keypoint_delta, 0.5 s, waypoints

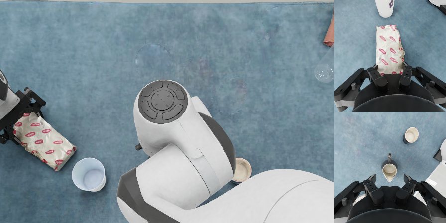R -6 874 203, 0 100 -1, 49 -1 -87, 84. L -334 988 297, 26 94 -23, -66 0 -75, 62. Camera 1006, 0 94 33, 100 0 0

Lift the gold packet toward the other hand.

R501500501497501503501500495 L500460500524500529472501469
